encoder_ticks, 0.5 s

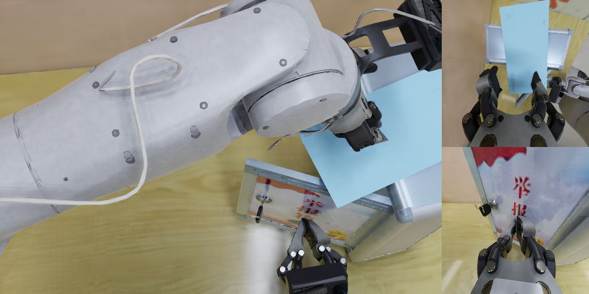R joints -113 -91 75 -101 -97 8 -19, 382 -114 125, 99 12 0, 12 -99 0, 0. L joints -11 -88 -6 -70 2 -4 -66, 462 -160 333, 19 -44 -88, -95 -31 -4, 65. Camera 190 2 1023, 32 -1 -95, -3 -100 0
764,1013,2904,897,942,2142,1827,0,1922,1044,1981,1250,2074,2000,1301,65

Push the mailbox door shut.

836,958,2916,948,932,2201,1851,0,1980,1259,1978,1070,2192,1850,1485,51
